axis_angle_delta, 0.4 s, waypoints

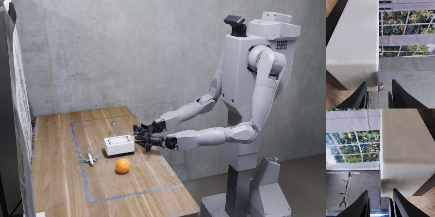R 734 -50 83, 86 51 -1, 0 -1 -100, 32. L 734 -5 84, 89 -45 0, 0 1 100, 32. Base. Camera 1099 1688 914, -28 -90 -34, -95 30 0

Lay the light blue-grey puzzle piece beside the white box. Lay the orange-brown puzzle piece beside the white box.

right position: 0.7 0.3 0.0; rotation: -0.15 0.52 -0.84 0.7; gripper: 0.0
left position: 0.7 -0.5 -0.1; rotation: 0.60 0.68 -0.43 0.8; gripper: 0.0
base: 0.0 0.0 0.0
